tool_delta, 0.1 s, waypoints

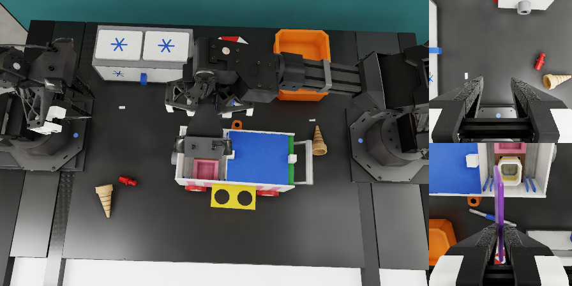R 1 561 210, 5 100 0, -100 5 6, 6. L -246 559 225, 50 86 -2, -4 0 -100, 33. Camera 791, 1 97 26, 100 -1 0

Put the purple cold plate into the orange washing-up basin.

R468472492509500499494 L500499500500499500501
